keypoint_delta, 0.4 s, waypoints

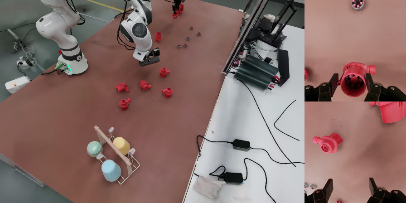R 29 711 889, 18 87 46, -95 28 -15, 72. L 277 728 1645, 14 98 15, -48 20 -85, 52. Camera 859, 5 80 60, 100 -6 0

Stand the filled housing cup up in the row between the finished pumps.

R467487469499518468503516448 L520503567507492519472513450
